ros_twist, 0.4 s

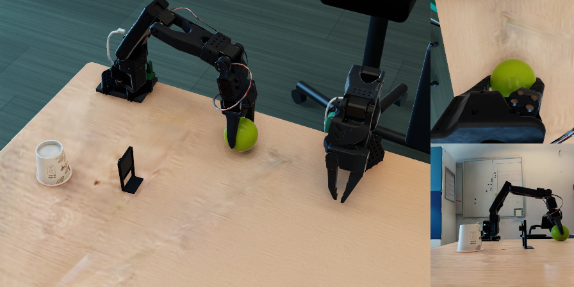R 49 278 29, 3 23 -97, 99 -16 -1, 56. Camera 997 596 933, -68 -27 -68, -37 93 0

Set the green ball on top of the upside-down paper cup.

twist: {linear: {x: 0.006, y: -0.011, z: 0.028}, angular: {x: -0.03, y: 0.00, z: -0.01}}
gripper: {position: 0.052}
